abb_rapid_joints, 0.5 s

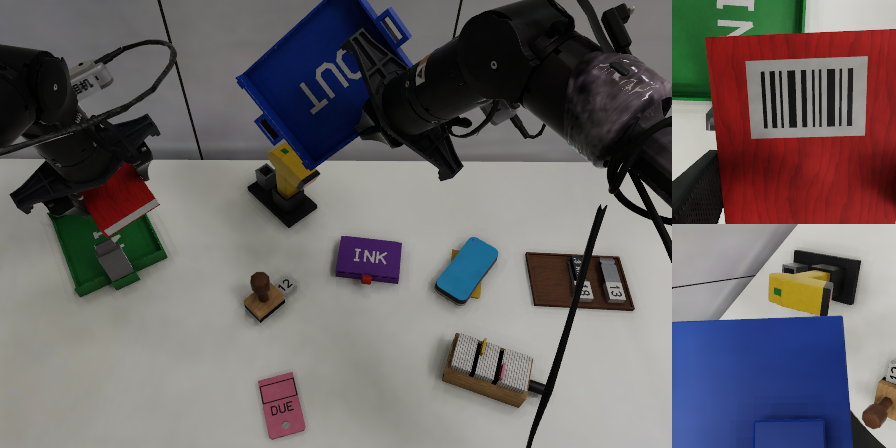R joints 33 107 -105 4 54 72, 429 -26 281, 48 40 -78, -50 -61 -62, 3. L joints -5 103 -87 6 60 -45, 427 283 188, 30 3 -95, 57 -81 15, 72. Camera -2 20 688, 59 -1 -80, -2 -100 0
T_ROB_R: MoveAbsJ [32.8,106.7,-105.4,4.4,53.5,71.8], vmax, fine, tool0;
T_ROB_R: g_MoveTo 2.8;
T_ROB_L: MoveAbsJ [-5.3,103.3,-86.6,5.9,59.9,-44.7], vmax, fine, tool0;
T_ROB_L: g_MoveTo 71.8;

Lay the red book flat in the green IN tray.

T_ROB_R: g_MoveTo 0.0;
T_ROB_L: MoveAbsJ [3.4,110.3,-96.1,3.9,61.6,-35.6], vmax, fine, tool0;
T_ROB_L: g_MoveTo 31.2;
